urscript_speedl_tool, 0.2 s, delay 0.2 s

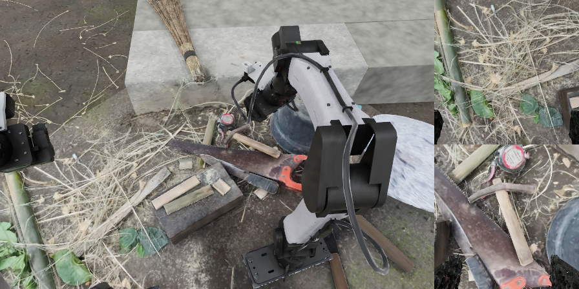R 113 568 495, -23 93 29, 78 -1 63, 67. L -352 439 268, -15 90 42, 94 0 33, 94. Camera 795, 0 83 56, 100 0 0

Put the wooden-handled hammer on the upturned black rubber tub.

speedl(in_tool([0.004, 0.024, 0.147, 0.19, -0.06, -0.38]), a=5) # right
rq_move(96) # right
speedl(in_tool([0.000, 0.000, 0.000, 0.00, 0.00, 0.00]), a=5) # left
rq_move(0) # left
